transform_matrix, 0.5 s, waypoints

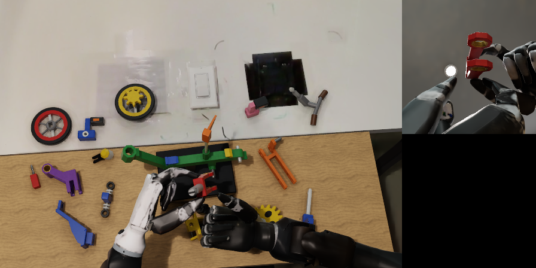R 343 -24 260, 30 35 89, 6 92 -39, 32, tips 15 86 170, 14 134 189, 6 91 124, -8 97 116, -31 110 118. L 356 -4 281, 10 -98 16, 93 15 33, 31, tips -12 94 163, -12 148 170, -3 110 116, 11 112 111, 35 114 109. Camera 139 15 1118, 35 -4 -94, -12 -99 0
right matrix: 0.953 0.063 0.297 0.343 -0.170 0.920 0.353 -0.024 -0.251 -0.387 0.887 0.260; gripper: 0.032; thumb: 0.015 0.086 0.170; index: 0.014 0.134 0.189; middle: 0.006 0.091 0.124; ring: -0.008 0.097 0.116; little: -0.031 0.110 0.118
left matrix: 0.348 0.932 0.096 0.356 -0.119 0.145 -0.982 -0.004 -0.930 0.331 0.161 0.281; gripper: 0.031; thumb: -0.012 0.094 0.163; index: -0.012 0.148 0.170; middle: -0.003 0.110 0.116; ring: 0.011 0.112 0.111; little: 0.035 0.114 0.109

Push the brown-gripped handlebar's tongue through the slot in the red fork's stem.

right matrix: 0.893 0.412 0.184 0.347 -0.423 0.622 0.659 -0.111 0.157 -0.666 0.729 0.208; gripper: 0.039
left matrix: 0.609 0.728 0.314 0.379 0.194 0.248 -0.949 0.103 -0.769 0.639 0.009 0.301; gripper: 0.000
